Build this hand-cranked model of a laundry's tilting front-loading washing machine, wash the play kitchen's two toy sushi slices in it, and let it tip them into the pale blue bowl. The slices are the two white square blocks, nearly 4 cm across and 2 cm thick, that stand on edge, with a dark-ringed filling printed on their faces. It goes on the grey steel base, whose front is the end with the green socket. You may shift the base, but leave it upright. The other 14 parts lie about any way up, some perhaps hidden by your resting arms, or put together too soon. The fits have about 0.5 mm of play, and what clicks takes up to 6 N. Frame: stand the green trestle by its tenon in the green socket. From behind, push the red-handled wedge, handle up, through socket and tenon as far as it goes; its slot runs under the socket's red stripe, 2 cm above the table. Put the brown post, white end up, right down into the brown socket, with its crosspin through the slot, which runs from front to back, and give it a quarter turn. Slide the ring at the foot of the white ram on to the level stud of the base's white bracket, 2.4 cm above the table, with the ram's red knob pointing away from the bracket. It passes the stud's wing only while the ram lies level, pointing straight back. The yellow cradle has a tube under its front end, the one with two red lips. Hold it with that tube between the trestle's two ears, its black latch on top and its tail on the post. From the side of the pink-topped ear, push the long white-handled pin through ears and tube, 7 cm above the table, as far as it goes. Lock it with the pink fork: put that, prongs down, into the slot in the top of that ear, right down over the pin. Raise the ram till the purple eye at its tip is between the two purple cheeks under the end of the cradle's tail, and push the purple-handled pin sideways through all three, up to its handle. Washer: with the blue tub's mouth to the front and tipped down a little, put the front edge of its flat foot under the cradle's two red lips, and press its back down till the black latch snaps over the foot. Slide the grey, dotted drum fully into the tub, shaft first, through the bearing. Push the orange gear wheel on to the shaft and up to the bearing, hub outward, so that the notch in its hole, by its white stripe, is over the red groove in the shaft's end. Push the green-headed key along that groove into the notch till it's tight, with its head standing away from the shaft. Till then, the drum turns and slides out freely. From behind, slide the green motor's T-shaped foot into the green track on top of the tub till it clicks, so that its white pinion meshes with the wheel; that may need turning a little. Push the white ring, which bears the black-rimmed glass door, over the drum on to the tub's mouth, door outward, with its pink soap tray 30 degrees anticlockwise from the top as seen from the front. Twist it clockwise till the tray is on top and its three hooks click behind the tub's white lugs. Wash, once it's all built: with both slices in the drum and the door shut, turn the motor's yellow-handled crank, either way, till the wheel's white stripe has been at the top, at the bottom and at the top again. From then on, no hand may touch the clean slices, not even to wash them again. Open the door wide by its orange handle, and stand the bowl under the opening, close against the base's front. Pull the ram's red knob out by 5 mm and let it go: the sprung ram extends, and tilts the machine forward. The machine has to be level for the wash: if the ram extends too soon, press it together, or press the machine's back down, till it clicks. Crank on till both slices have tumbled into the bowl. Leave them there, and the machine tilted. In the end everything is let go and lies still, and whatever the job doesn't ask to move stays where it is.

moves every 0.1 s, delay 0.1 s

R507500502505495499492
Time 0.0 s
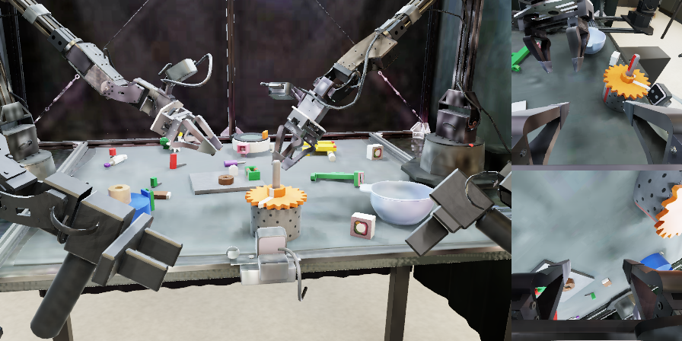C517 R512576485441580490463462415061 L484566470586548485510514599061

R514502504510489498492
R517500503513485497495
R518499501513485497500
R518499501513485497500 L501499490499502506500
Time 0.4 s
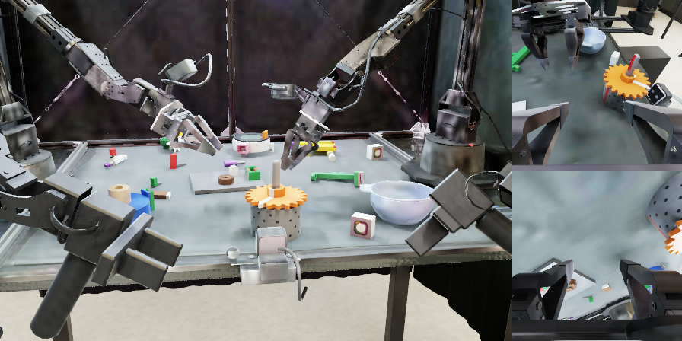C517 R517578488446584493474476407054 L484566470586548485510514599061

R519499499513483496500 L502499479498503513500
R518499499513483496500 L506495470498504516500
R518500500512484496500 L508492465498504517500
R518500500512483496500 L510492466498502518500
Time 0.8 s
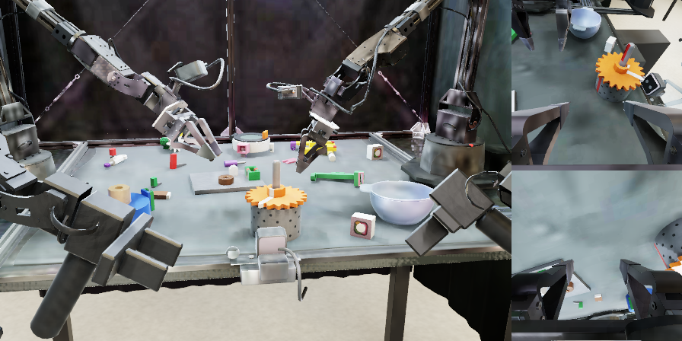C517 R523578489451587496490490401054 L483568465577562482510516598061

R518500500512483495500 L512491469499501518500
R518500500511483494500 L514490472501500518500
R518500500511483494500 L515490474502499518500
R518500501511483494500 L517489478503497518500
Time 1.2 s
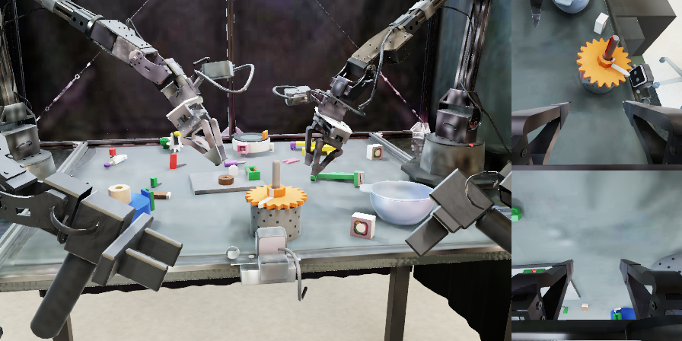C517 R529579490459591501513506401054 L487568455557581483504518598061

R518500500510483494500 L519488480503495517500
R519501500510483494500 L522488484504494516500
R518501501510482494500 L524487486505493515500
R518501500509482493500 L525487489505492513500
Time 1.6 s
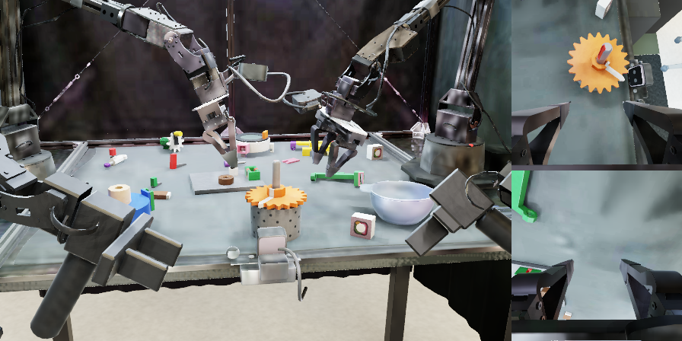C517 R534579491465593504531516406054 L493567451539591489495514599061

R518501500509482493500 L526487491505491512500
R518501501509483492500 L524486493504492509500
R518501501508482492500 L521485494504492507500
R518501501508482492500 L518485496503493504500
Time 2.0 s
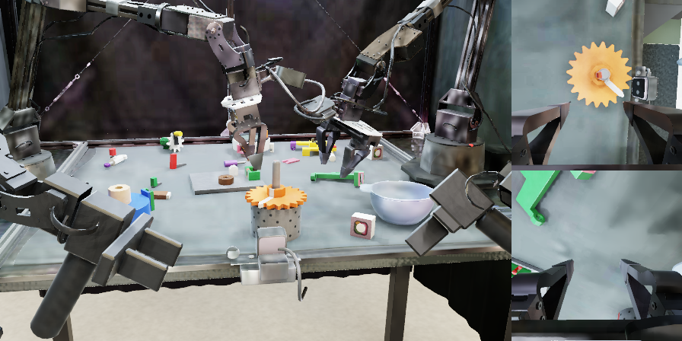C517 R540580492473596508552522417054 L500567449524597499483505598061

R518501501507482492500 L514486495502495502500
R518501502507483491500 L511486496501496501500
R518501503507483490500 L510486496500496500500
R517503505507483489500 L508486496500497499500
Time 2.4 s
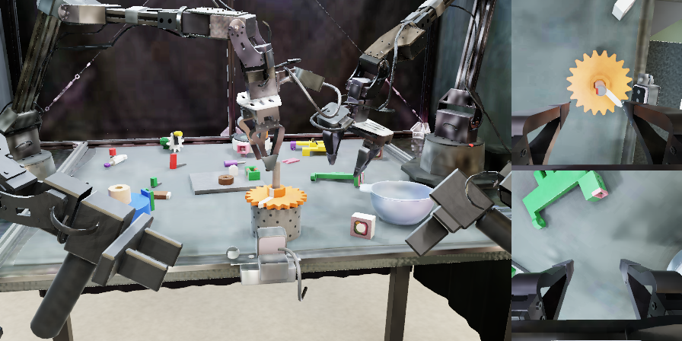C517 R546581494481597512571522433054 L504567449517599503477501597061

R517505508507483488500 L507485497500497498500
R514504512506485487500 L507485498500498498500
R512502516506486486500 L507485498500498498500
R510501519505489486500 L506486498500498498500
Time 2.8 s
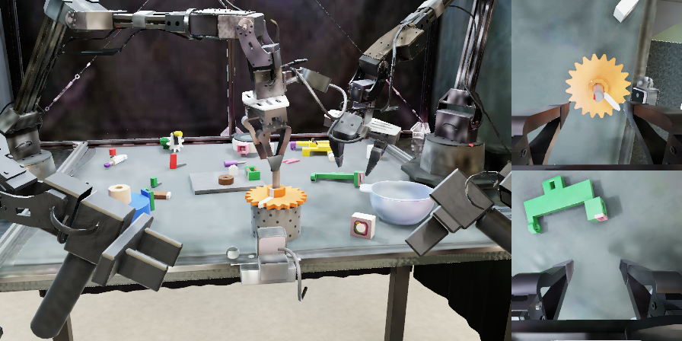C517 R552582497493598517586515451054 L506567448515599505475499597061

R508501517504491488500 L505486498500498497500
R503499511502495492500 L504486499499498497500
R502499508501496494500 L504485498499498497500
R502499507500496494500 L504485498499498497500
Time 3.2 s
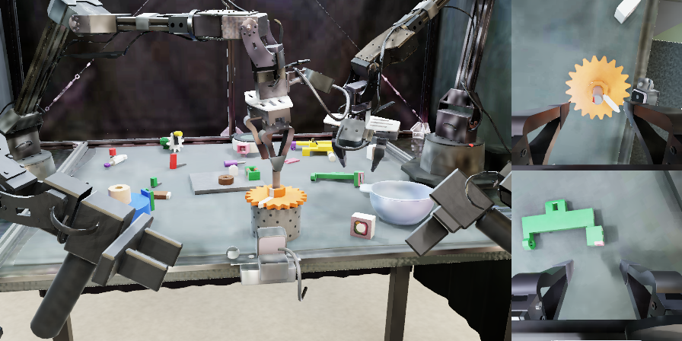C517 R555583503504598521592505460054 L507567448514599505474498596061

R502499507500496494500 L504485499499498497500
R501499507500497494500 L504485499499499497500
R501499506500496495500 L504485499499499497500
R499499504500497496500 L503486499499499497500
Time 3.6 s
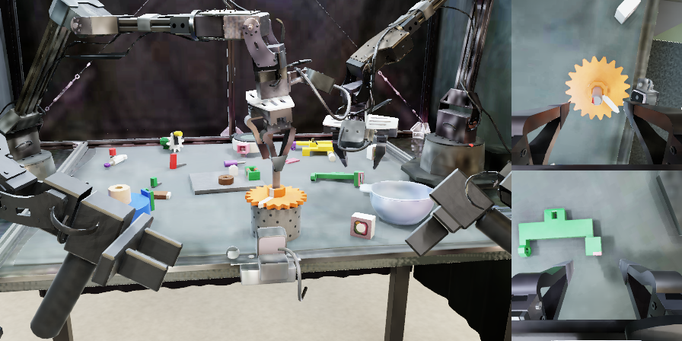C517 R557583506510597522593498464054 L507567448513599506473498596061

R499499503500498497500 L503485499499499496500
R499499503500498497500 L503486499499499497500
R499499502 L503485499499499497500
R499498500 L502485499499499497500
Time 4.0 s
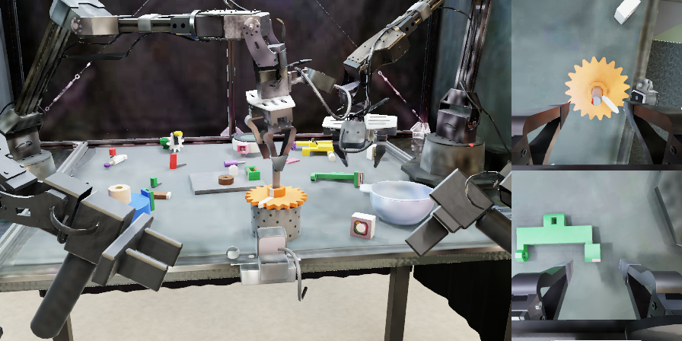C517 R558583508514596523594495467054 L507567448513599506473498596061

R498498499 L502486499499499496500
R498498498 L503486499499499496500
R497498498 L502486499499499497500
R497498498 L501485499499499497500
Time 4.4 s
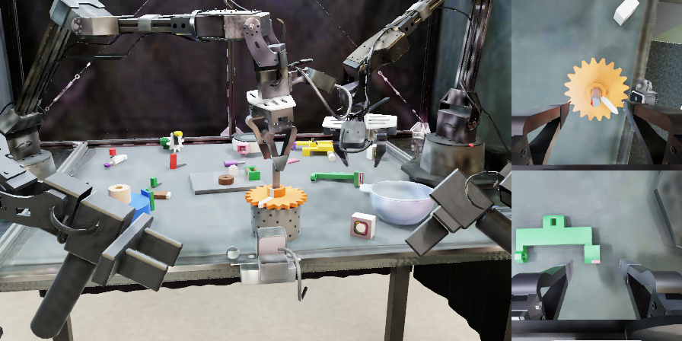C517 R558583508514596523594494467054 L508566448514599505473499596061

R497498498 L501485500499499497500
R497498498 L502485500499499497500
R498499499 L502485500499499497500
R498499499 L501486500499499497500
L502485499499499497500
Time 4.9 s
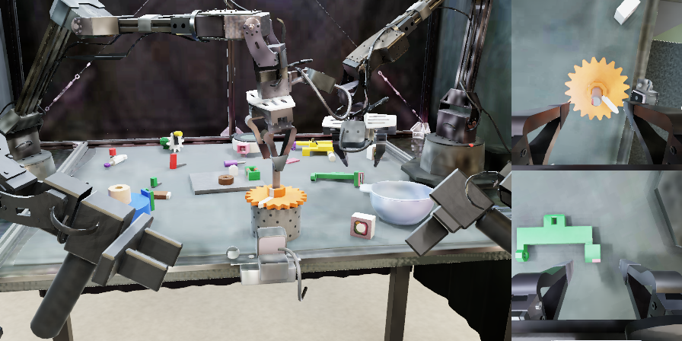C517 R558583508514596523594494467054 L507567448513599506473498596061

L502485499499499497500
L502486500499499497500
L502486499499499496500
L503485499499499496500
L502486500499499497500
L500489500499499497500
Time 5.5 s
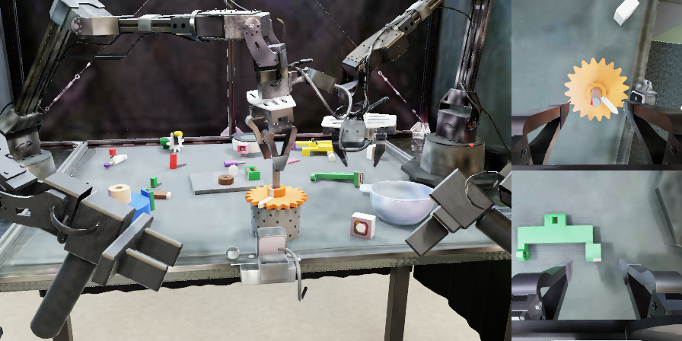C517 R557583508514596523594494467054 L508566448514599505473499596061

L499491500499499496500
L499491500499499497500
L501485500499499496500
L502483499499499496500
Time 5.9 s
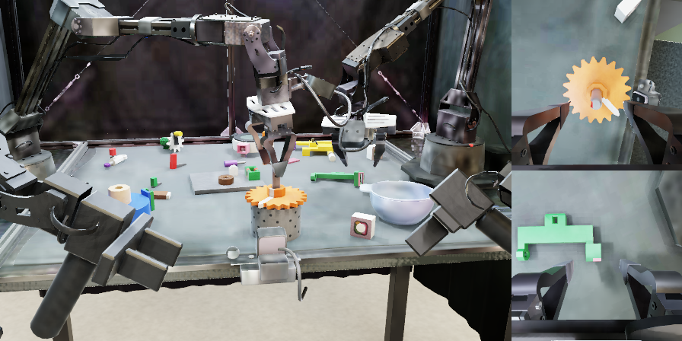C517 R557583508514596523594494467054 L507569448514599505473498596061

L502483499499499497500
L501482500500498497500
L502480499499499496500
L503480499499499496500
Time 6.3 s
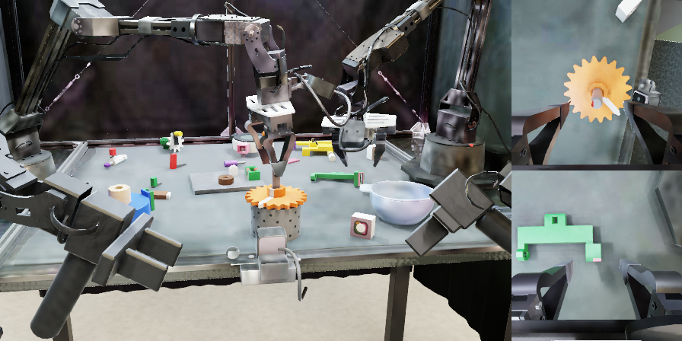C517 R557583508514596523594494467054 L507569448513599506473498596061

L503480498499499496500
L503480498499499496500
L503480498499499496500
L503478498499499496500
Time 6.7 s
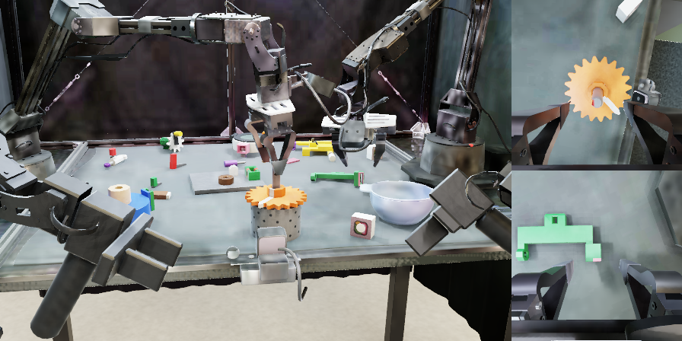C517 R557583508514596523594494467054 L507568448513599506473498596061

L503479498499499496500
L503482499499499496500
L503483498499499496500
L503484498499499496500
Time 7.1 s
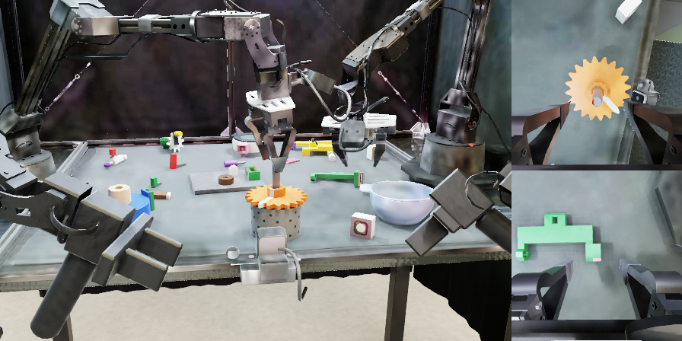C517 R557583508514596523594494467054 L507567448513599506473498596061

L503484499499499496500
L503483498499499496500
L503483498499499496500
L502484499499499497500
L503484499499499496500
L503484499499499496500
L503484498499499496500
L502484499499499497500
L502484499499499497500
L503484498499499496500
L503485498499499496500
L503486498499499496500
L502485499499499497500
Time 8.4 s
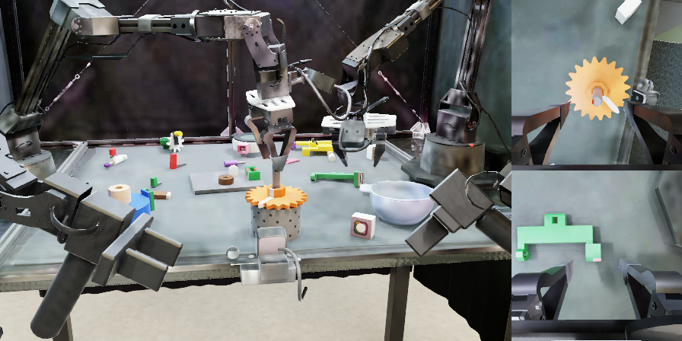C517 R557583508514596523594494467054 L507567448513599506473498596061

L502485499499499497500
L502485499499499497500
L503485499499499496500
L503485498499499496500
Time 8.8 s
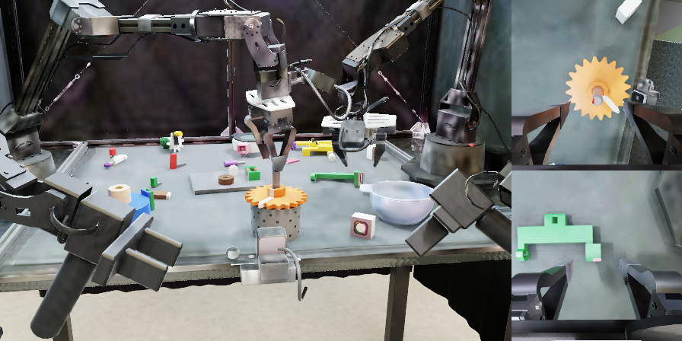C517 R557583508514596523594494467054 L507567448513599506473498596061

L503485499499499496500
L502485499499499497500
L502486499499499497500
L502485499499499497500
L502485499499499497500
L503485499499499496500
L503485498499499496500
L503485499499499496500
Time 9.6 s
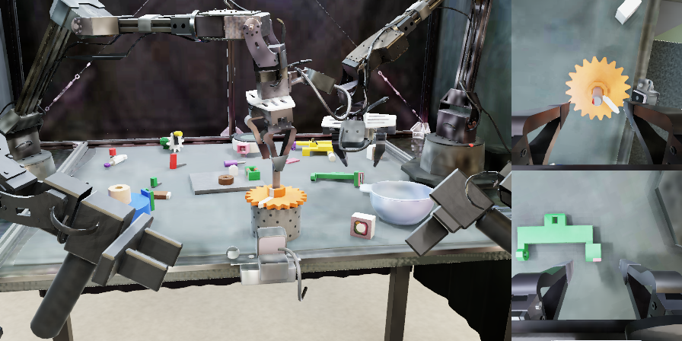C517 R557583508514596523594494467054 L507567448513599506473498596061

L502485499499499497500
L502485499499499497500
L502485499499499497500
L503485499499499496500
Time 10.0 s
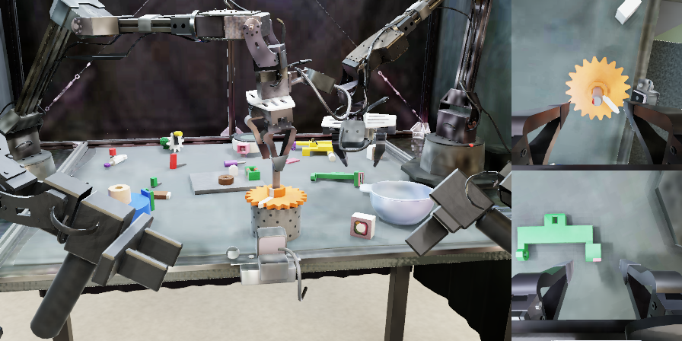C517 R557583508514596523594494467054 L507567448513599506473498596061

L503485498499499496500
L503485498499499496500
L502485499499499497500
L502485499499499497500
L502485499499499497500
L503485499499499496500
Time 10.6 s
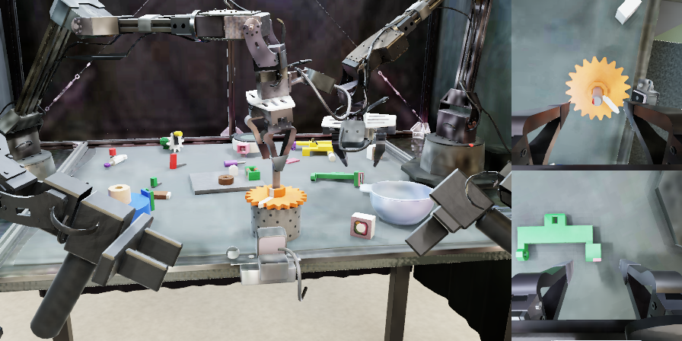C517 R557583508514596523594494467054 L507567448513599506473498596061

L503485498499499496500
L503485499499499496500
L502485499499499496500
L502491500499499496500
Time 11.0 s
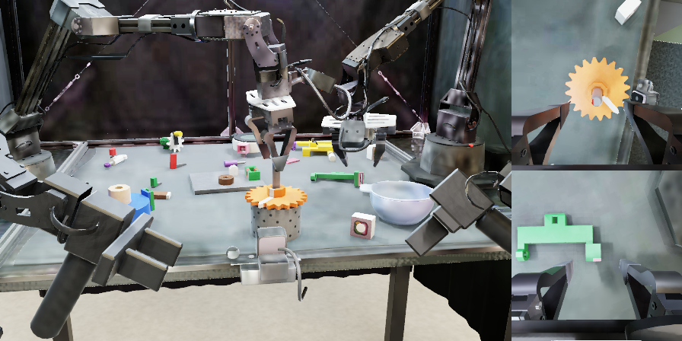C517 R557583508514596523594494467054 L507567448514599506473498596061

L502498500499499497500
L502498500
L502496501
L501496501
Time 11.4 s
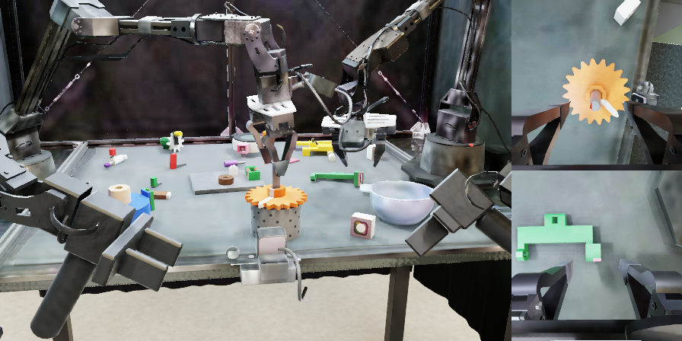C517 R557583508514596523594494467054 L508569448515599505473499596061

L502497502
L502498502
L502498502
L501498502
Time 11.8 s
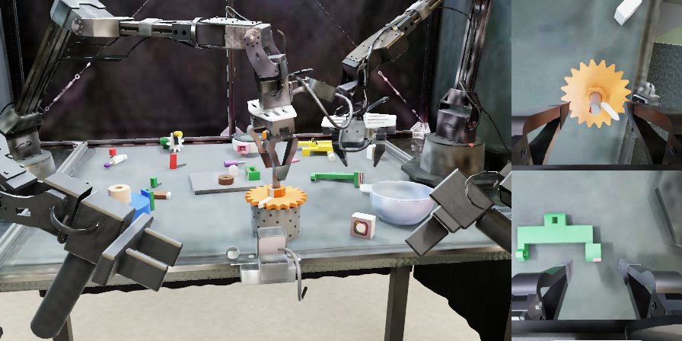C517 R557583508514596523594494467054 L508571448515599505473499596061

L501498501
L501499502
L502498502
L502498502
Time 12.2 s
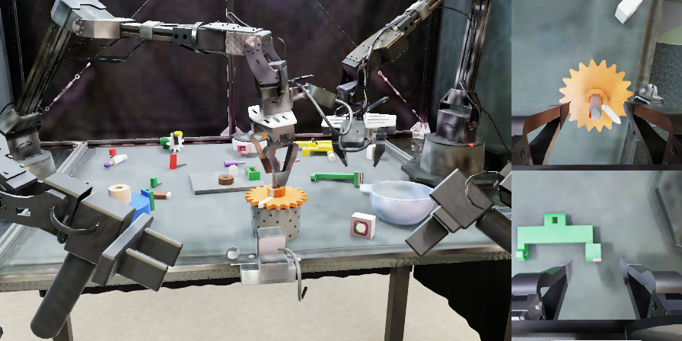C517 R557583508514596523594494467054 L509573448515599505473499596061

L503497501
L502496502
L501493502
L501491501
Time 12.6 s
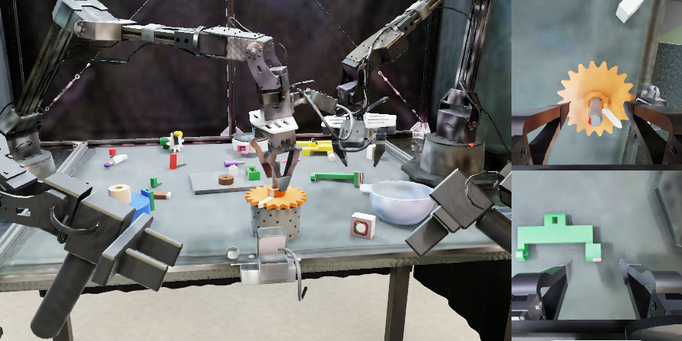C517 R557583508514596523594494467054 L509575448515599505473499596061

L501491501
L501490501
L501491501
L501490501
L501490501
L501490501
L501490501
L501491501
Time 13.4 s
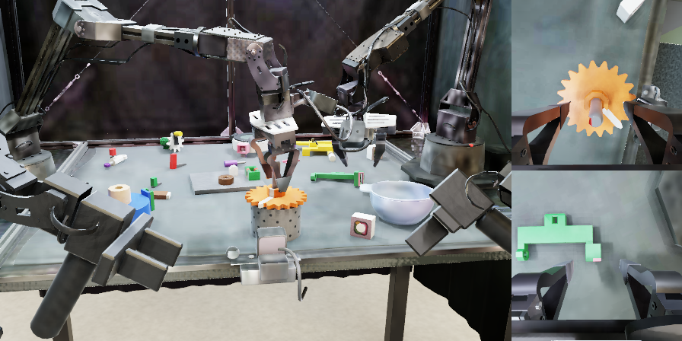C517 R557583508514596523594494467054 L509576448515599505473499596061

L501491501
L501491501
L501491500
L500493500
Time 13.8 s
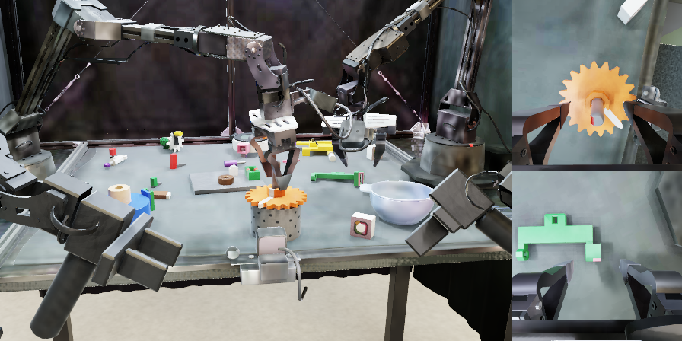C517 R557583508514596523594494467054 L509575449515599505472499596061

L501495499
L500496499
L500496499
L500496499
L500496499
L500496499
L500497499
